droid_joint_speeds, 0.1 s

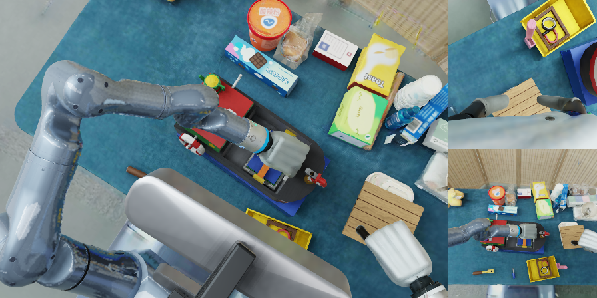R joints 56 -38 -21 -85 -122 73 22, 343 -277 240, -16 6 -99, 36 93 0, 38, tips -16 99 120, -28 133 136, -31 81 85, -49 78 81, -63 79 64. L joints -91 -72 -8 -80 139 17 -45, 396 -1 147, -21 19 -96, 12 -97 -21, 20, tips 14 100 115, 35 121 134, 29 80 71, 47 78 67, 63 84 55. Camera 216 14 1083, 14 10 -99, 58 -82 0

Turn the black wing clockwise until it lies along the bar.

[0.00, 0.00, 0.00, 0.00, 0.00, 0.00, 0.00, 0.57, 0.000, 0.000, 0.000, 0.000, 0.000, 0.000, 0.000, 0.000, 0.000, 0.000, 0.000, 0.000, 0.000, 0.000, 0.000, -0.10, 0.09, 0.03, -0.09, -0.09, -0.11, -0.17, 0.84, 0.000, 0.000, 0.000, -0.001, -0.009, -0.003, 0.000, 0.000, 0.000, 0.000, 0.000, 0.000, 0.000, 0.000, 0.000]
